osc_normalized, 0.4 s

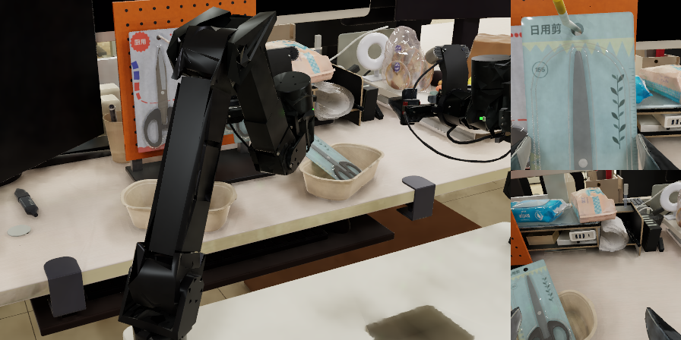R 265 -269 170, 99 3 -13, 1 -100 -10, 88. L 395 -15 193, 99 -7 14, -7 -100 1, 79. Camera -582 487 517, 81 -42 -40, -46 -89 0

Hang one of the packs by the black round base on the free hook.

[0.000, 0.000, 0.000, 0.000, 0.000, 0.000, -1.00, 0.037, -0.002, -0.004, -0.007, -0.017, -0.001, -0.54]
